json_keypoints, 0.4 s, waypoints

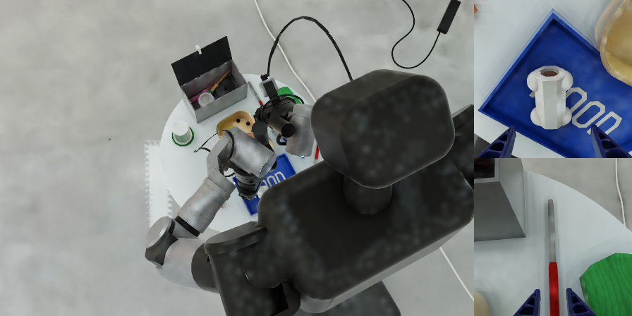R 413 -86 52, 67 -1 -75, -1 -100 0, 22. L 206 58 75, -6 -6 -100, 62 -78 1, 60. Camera -32 246 1377, 25 -13 -96, -47 -89 0
{"right": {"points": [333.4, -84.6, 141.7, 413.5, -64.7, 52.1, 413.0, -106.7, 52.1]}, "left": {"points": [213.7, 65.0, 194.9, 231.1, 26.5, 75.6, 181.2, 89.5, 75.1]}}

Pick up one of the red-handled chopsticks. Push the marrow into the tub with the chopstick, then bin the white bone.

{"right": {"points": [333.3, -84.3, 141.6, 413.6, -64.7, 52.1, 413.0, -106.4, 52.2]}, "left": {"points": [211.8, 65.3, 189.0, 229.1, 26.5, 69.7, 178.9, 90.2, 69.3]}}
